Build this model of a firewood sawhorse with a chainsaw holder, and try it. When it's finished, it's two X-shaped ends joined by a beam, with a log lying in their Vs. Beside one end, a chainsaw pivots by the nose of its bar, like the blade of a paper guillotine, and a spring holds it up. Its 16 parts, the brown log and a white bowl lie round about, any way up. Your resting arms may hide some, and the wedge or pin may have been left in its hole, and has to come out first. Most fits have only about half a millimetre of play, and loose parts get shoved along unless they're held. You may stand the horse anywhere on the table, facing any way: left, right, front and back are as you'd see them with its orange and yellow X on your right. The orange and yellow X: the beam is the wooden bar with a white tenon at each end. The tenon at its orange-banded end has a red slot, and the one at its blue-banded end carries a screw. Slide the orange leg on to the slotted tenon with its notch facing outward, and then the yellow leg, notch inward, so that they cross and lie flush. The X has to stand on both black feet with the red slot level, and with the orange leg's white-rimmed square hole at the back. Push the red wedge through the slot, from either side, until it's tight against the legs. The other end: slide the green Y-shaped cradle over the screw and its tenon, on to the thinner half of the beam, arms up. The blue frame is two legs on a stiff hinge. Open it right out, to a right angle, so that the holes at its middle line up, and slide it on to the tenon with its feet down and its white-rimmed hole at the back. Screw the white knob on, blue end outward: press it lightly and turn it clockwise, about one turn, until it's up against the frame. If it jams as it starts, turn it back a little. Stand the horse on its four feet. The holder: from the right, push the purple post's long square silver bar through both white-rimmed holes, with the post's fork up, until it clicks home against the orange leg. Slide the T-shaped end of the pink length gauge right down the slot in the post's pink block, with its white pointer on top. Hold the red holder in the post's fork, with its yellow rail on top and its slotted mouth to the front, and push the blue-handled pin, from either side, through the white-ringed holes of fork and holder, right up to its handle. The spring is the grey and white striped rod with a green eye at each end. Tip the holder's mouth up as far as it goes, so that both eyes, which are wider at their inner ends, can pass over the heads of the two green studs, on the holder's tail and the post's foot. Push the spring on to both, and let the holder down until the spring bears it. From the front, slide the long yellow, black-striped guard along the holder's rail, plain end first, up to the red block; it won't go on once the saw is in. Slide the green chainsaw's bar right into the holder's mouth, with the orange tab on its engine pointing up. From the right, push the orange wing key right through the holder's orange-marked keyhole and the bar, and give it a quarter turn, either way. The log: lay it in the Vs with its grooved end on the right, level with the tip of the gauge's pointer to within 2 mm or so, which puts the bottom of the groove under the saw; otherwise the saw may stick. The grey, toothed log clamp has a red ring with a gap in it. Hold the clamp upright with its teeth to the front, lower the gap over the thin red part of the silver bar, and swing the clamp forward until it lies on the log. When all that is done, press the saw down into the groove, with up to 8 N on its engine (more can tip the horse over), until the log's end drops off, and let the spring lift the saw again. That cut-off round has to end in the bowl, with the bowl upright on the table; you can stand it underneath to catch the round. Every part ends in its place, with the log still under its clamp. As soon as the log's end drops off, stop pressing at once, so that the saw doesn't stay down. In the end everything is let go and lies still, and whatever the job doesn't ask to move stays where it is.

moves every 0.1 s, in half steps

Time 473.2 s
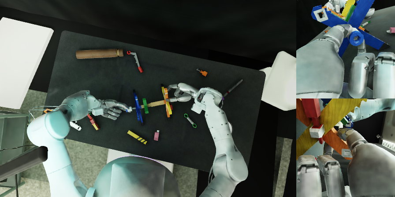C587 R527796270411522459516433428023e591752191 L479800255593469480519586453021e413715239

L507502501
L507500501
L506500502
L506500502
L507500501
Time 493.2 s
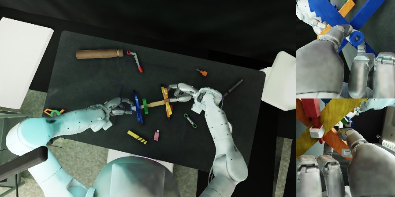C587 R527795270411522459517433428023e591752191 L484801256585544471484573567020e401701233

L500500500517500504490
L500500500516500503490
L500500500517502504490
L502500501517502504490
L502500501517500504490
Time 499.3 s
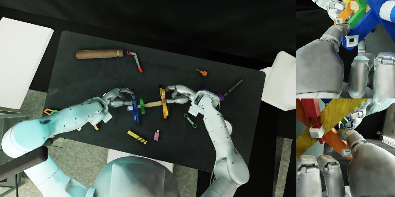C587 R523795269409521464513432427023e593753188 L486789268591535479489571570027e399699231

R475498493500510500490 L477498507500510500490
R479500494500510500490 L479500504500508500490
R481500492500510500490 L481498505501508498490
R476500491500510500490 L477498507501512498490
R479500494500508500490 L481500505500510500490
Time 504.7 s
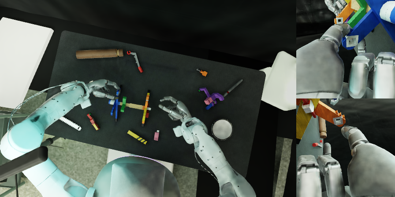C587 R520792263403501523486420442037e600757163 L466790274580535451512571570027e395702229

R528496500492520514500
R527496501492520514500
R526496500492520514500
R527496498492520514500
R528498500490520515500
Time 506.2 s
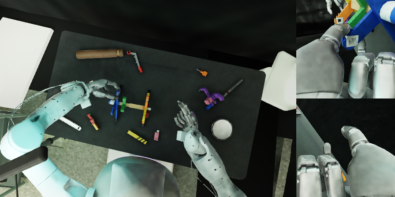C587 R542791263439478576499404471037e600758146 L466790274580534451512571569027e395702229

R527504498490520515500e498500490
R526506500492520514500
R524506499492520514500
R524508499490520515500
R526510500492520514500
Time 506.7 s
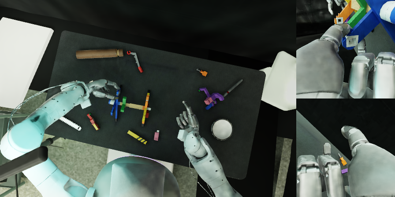C587 R550793263458478588508403479037e597760142 L466790274580534451512571569027e395702229

R526510500492518514500
R524510499492518514500
R524510499492518514500
R524510499492518514500
R523512500493518512500
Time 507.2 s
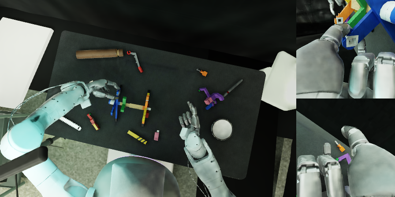C587 R556795263475480595516403484037e593763139 L466790274580534451512571569027e395702229

R523514500493518512500
R524514499492518514500
R524512499492518514500
R523512500492518514500
R521514499492518514500
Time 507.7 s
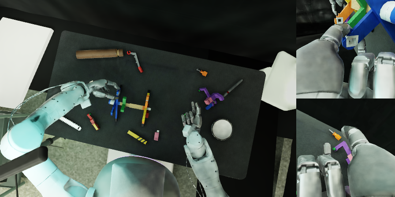C587 R563799263496486599527405488037e586768137 L466790274580534451512571569027e395702229

R522514498493518512500
R524514499493518512500e484510500
R523514500492518514500e485512503
R523512500493516512500
R513506500497510507500
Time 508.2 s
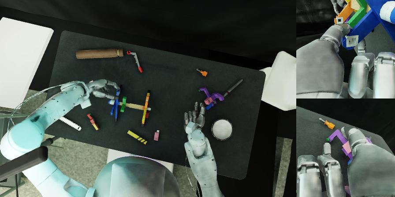C587 R569802263513493599536407489037e581772137 L466790274580534451512571569027e395702229

R511506499497510507500
R516510500495512509500
R516510500494510508500
R513508500494510508500
R513506500497510507500
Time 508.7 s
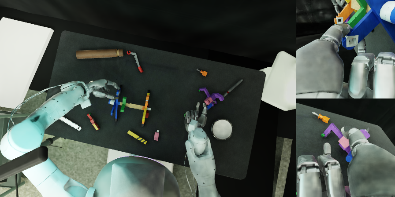C587 R573804263522499598541410490037e576774137 L466790274580534451512571569027e395702229

R513506500497510507500
R510506500496508505500
R508506499496506505500
R508506499496506505500
R508504499496506505500
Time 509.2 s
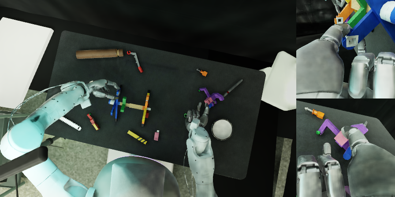C587 R576806263529504596546412490037e572776138 L466790274580534451512571569027e395702229

R507504501498506506500
R507504501499506504500
R507504501497506503500
R504502501
R504502501497504503500
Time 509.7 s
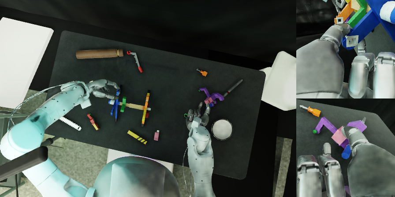C587 R577807263533507594548413489037e569778139 L466790274580534451512571569027e395702229

R507504498497504503500
R506504499499504504500
R506504499499506504500
R507504501497506503500
R507504501496504505500
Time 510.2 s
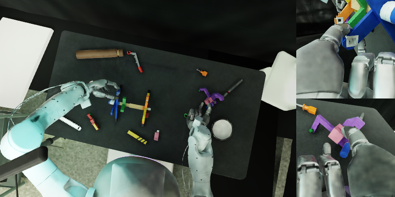C587 R579808263537509592550414488037e567779140 L466790274580534451512571569027e395702229

R506504499496504505500
R504502498
R503500500
R500500500
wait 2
R505504504
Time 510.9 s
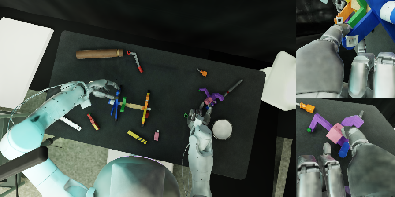C587 R580808263539511591552415489037e565779141 L466790274580534451512571569027e395702229

R508504509
R510502510
R507502508
R505504507500500500493
R507504508500500500493
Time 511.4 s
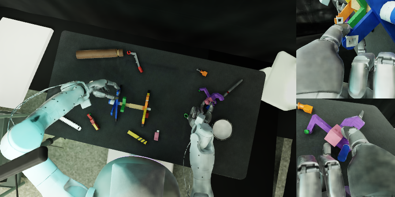C587 R582809265539511591552415489035e566779143 L466790274580534451512571569027e395702229

R508502506
R506500505
R505502507
R505502507
R505502504
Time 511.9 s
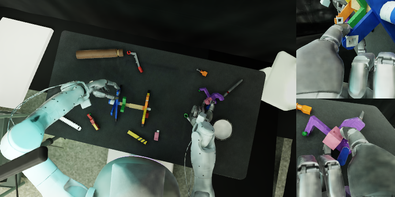C587 R583810266539511591552415489033e568779145 L466790274580534451512571569027e395702229

R505502504
R505502507
R505500507
R506500505
R506502505
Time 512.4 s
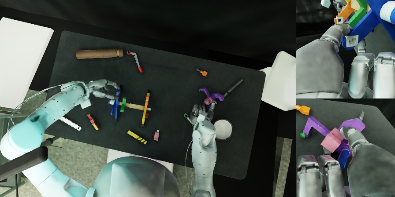C587 R585810268539512591552415489033e568779146 L466790274580534451512571569027e395702229

R503502505
R503500503500500500469
R502500501500500500469
R500502500500500500481
R500500500500500500481
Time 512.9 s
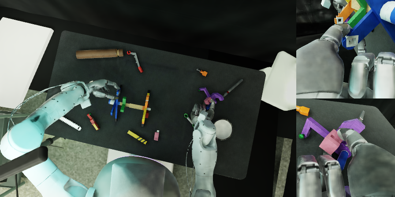C587 R585810268539511591552415488023e570778147 L466790274580534451512571569027e395702229

R500500500500500500481
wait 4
R499468504498490496490
R498438509496482489490
R500452513495476483490
R499478514492470481490
R500484516491470482490
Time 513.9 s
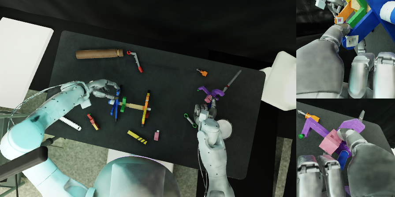C587 R584801271520513597542409504023e588768150 L466790274580534451512571569027e395702229

R503486515492470481490
R500486516492470481490
R500486516494470482490
R500486516494470482490
R500486516492470481490e547428538
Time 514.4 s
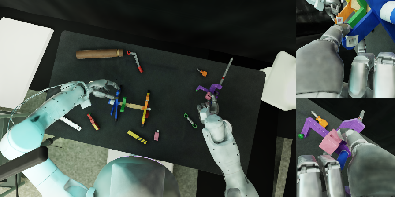C587 R582799275493520598523405521023e605751159 L466790274580534451512571569027e395702229

R502484517492470481490e538432536
R505484517494472482490
R500486516494470482490
R497488516494470482490
R497486516495470483490
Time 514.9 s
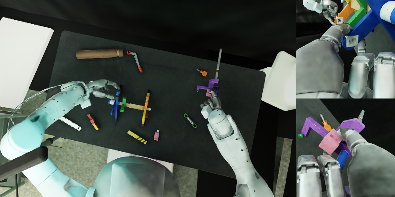C587 R581796279469530590498405531023e611738167 L466790274580534451512571569027e395702229

R496488515495470483490
R499488514497470482490
R497490513498468483490e507460526
R497490513498470483490e504458527
R499488514499470482490
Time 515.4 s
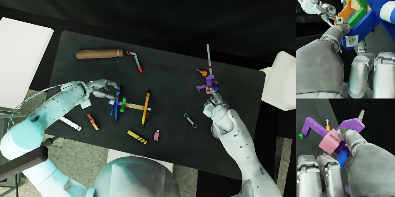C587 R580794282450539577473408530023e612728174 L466790274580534451512571569027e395702229

R494492513500468484490
R493494512500468484490
R493494512501468483490
R494494511503468484490e497460529
R494494511504468485490
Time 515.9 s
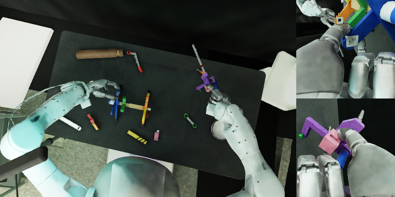C587 R579793284435548559452414517023e612721180 L466790274580534451512571569027e395702229

R493494512504468485490
R491498508504468485490
R491496508507468485490
R492500504507468485490e494474521
R492500504508468486490e492470522
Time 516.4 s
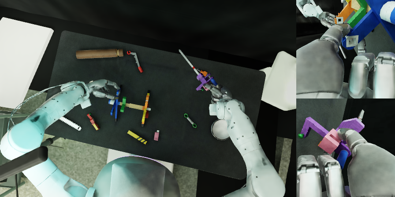C587 R577793285428555542439421498023e610716185 L466790274580534451512571569027e395702229

R491496505510468488490
R490498500511468486490
R490500497514470488490
R489500494516470490490
R489500488519472489490e503486497
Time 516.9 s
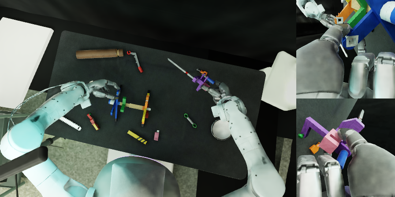C587 R574793285424560525435432466023e610714185 L466790274580534451512571569027e395702229

R488500486522472492490e504488495
R488500483522472495490
R488502480522474495490
R488502477524478496490
R489502476524480499490
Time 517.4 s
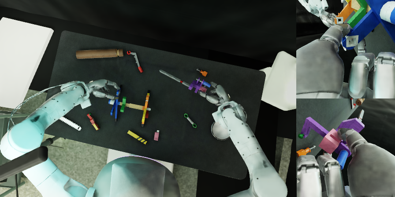C587 R571794279422559520443446437023e611714182 L466790274580534451512571569027e395702229

R490502477524480499490
R489502478521482499490
R496502486512492502490
R497500488512492502490
R493500484516488500490
